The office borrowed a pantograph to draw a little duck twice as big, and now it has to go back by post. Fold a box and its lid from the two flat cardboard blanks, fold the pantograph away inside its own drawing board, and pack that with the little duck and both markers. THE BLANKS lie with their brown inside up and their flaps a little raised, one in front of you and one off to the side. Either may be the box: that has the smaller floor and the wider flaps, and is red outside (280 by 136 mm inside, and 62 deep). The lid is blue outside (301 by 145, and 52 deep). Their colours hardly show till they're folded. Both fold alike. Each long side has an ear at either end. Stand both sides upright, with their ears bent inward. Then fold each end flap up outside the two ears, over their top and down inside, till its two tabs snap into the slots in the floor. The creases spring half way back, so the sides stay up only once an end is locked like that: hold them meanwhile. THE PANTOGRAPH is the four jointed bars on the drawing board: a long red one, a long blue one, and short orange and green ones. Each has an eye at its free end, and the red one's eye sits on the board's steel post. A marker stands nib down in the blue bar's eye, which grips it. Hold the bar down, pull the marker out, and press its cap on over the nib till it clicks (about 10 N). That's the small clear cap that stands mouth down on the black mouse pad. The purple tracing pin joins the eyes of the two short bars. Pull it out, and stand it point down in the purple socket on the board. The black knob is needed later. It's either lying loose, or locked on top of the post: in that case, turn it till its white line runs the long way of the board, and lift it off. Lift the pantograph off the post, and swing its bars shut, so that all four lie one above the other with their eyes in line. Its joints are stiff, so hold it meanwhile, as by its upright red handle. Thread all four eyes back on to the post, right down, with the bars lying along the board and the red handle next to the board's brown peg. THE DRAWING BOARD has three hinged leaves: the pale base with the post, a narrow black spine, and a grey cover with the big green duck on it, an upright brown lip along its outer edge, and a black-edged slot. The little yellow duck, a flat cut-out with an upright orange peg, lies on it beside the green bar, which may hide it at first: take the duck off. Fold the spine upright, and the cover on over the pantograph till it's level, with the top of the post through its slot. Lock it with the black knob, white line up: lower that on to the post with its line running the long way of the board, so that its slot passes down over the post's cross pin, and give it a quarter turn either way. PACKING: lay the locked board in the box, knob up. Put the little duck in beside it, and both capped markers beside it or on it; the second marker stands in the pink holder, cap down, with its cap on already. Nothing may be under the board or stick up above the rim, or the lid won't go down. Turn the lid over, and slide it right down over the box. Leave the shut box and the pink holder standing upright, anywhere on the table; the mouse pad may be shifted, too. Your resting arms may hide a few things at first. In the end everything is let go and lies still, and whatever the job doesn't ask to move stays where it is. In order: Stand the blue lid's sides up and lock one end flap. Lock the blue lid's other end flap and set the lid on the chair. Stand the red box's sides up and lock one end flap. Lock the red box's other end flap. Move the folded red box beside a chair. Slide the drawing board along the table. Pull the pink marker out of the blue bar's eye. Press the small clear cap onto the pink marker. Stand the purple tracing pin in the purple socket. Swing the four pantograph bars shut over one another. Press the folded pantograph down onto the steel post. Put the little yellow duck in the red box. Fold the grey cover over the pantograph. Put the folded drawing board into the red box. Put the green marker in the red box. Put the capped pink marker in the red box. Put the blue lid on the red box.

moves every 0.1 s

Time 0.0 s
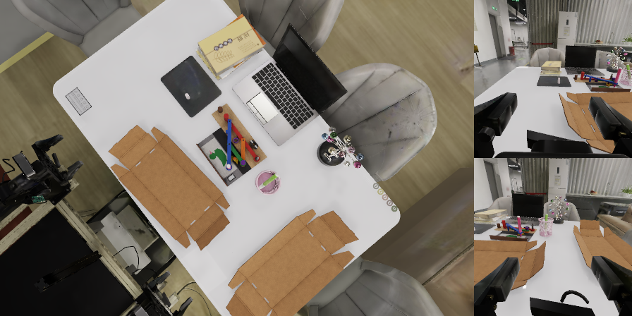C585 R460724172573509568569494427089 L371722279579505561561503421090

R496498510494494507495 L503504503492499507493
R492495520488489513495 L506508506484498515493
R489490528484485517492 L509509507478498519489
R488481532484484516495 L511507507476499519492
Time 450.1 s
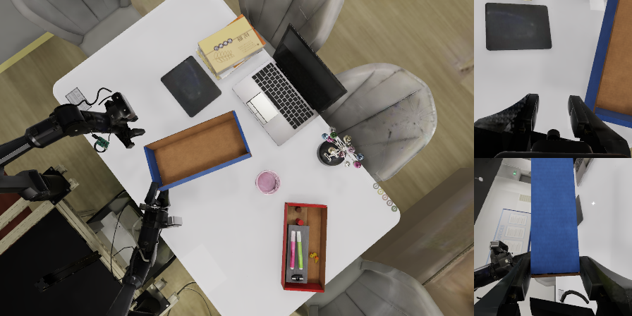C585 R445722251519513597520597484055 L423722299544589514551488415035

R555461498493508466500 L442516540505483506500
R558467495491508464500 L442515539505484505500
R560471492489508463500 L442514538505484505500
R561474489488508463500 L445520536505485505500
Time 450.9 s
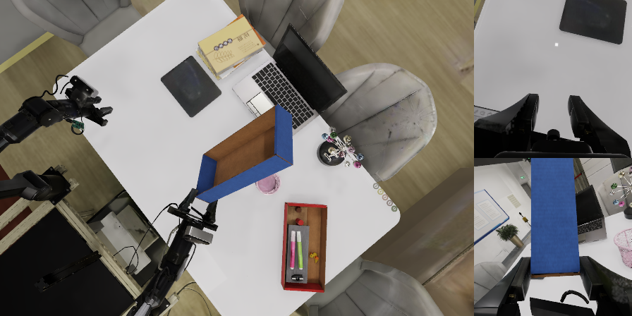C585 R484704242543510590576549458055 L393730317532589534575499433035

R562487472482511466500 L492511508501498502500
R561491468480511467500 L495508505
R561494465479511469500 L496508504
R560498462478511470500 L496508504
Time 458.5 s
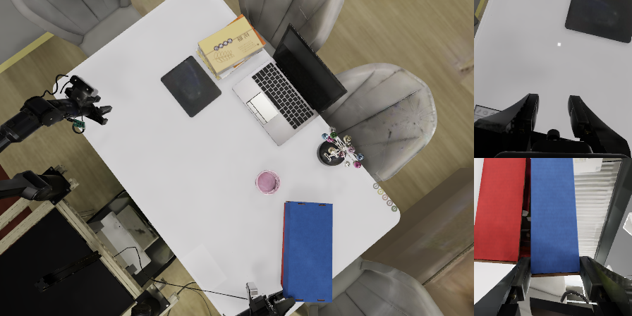C585 R548738158590512542511401504055 L392732319530589534575500434035

R502512491501503504500
R503515492500503504500
R503515492500503504500
R503514492500504504500
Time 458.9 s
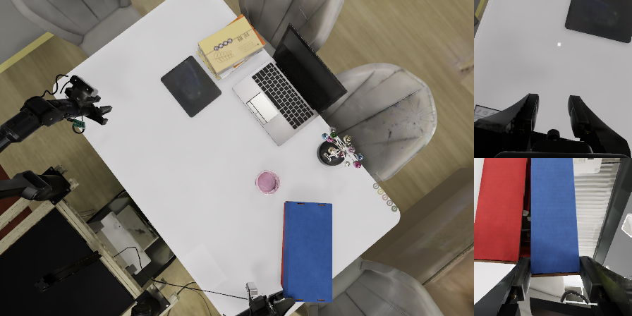C585 R548738158590511543510401505055 L392732319530589534575500434035

R503511492501504505514
R503508491501504505508
R503507491501504506509
R502508491501504507505
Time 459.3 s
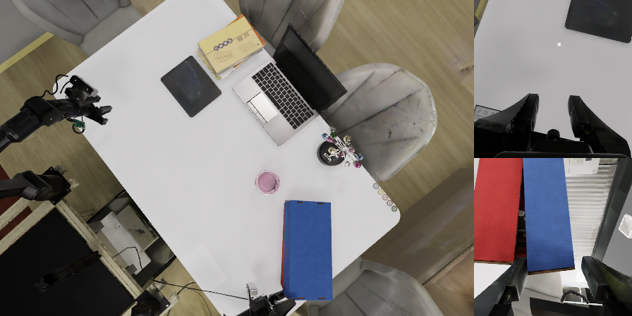C585 R548736158590509543508400504066 L392732319530589534575500434035

R498508489501504507500
R494509488501504506500
R490509485501504506500
R486509484501504506500
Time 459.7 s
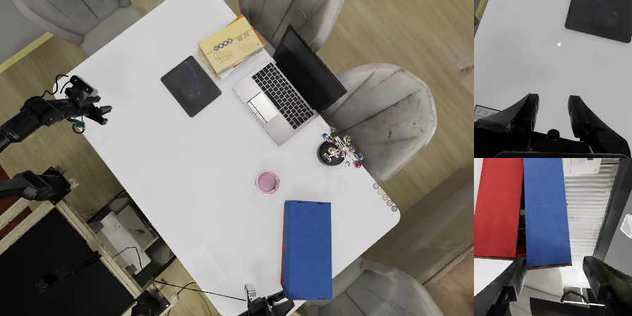C585 R546736157590511543510401505068 L392732319530589534575500434035

R479504482501504505500
R473499482501503504500
R472491483501502502500
R475488485501501500500
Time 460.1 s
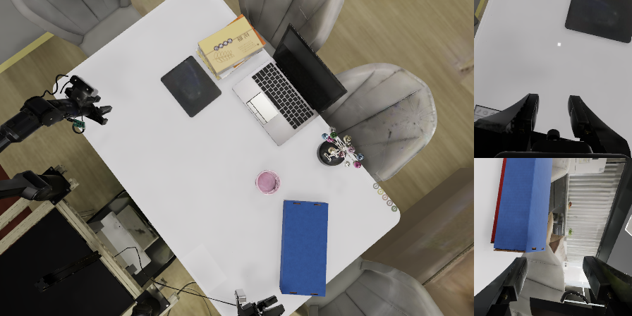C585 R538735153590515542513401508068 L392732319530589534575500434035

R480489487
R488493491503501500500
R490493492504502500500
R491493492505502500500
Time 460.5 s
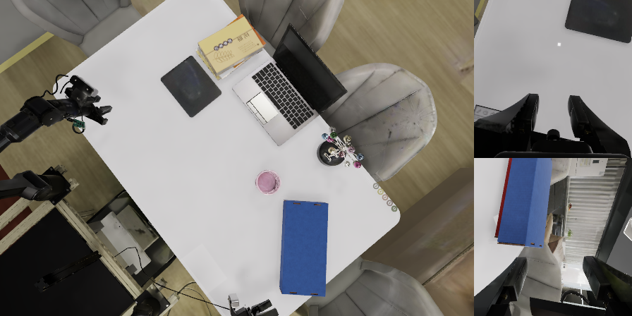C585 R533733151589515543512401510068 L392732319530589534575500434035

R491493492505502499500
R492494493505502499500
R492493493505501499500
R493492494505501499500
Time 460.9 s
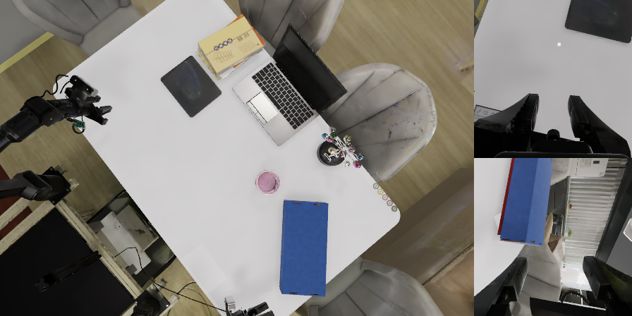C585 R530732150589516543512401511068 L392732319530589534575500434035

R493492494505501499500
R494493495506502499500
R497495495506502499500
R499496496506502499500
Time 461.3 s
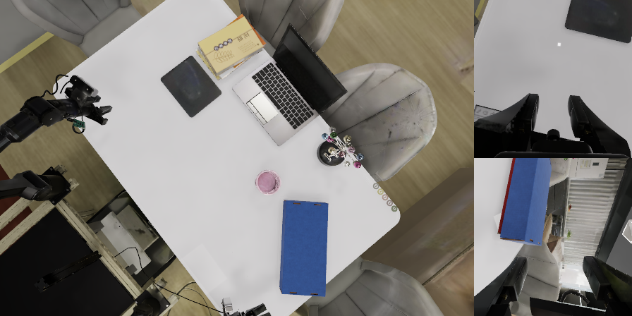C585 R528730150589516543512401512068 L392732319530589534575500434035

R500497496506502499500
R500497496506502499500
R500497496506502499500
R500496496506502499500
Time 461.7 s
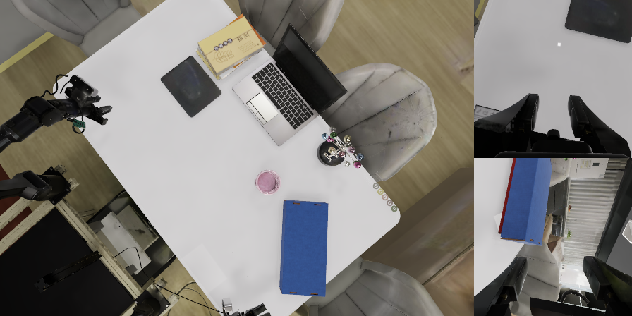C585 R528731150589516544512401512068 L392732319530589534575500434035

R501496496506502499500
R501496496506502499500
R501497496506503499500
R501497496507503499500
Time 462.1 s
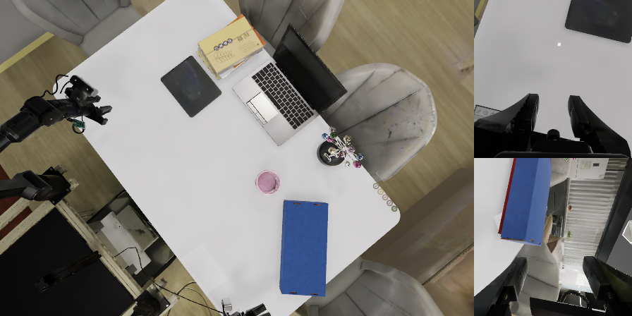C585 R528730150589516544512401512068 L392732319530589534575500434035

R501497496506502499500
R501496496506502499500
R501496496506503499500
R501496496507503499500
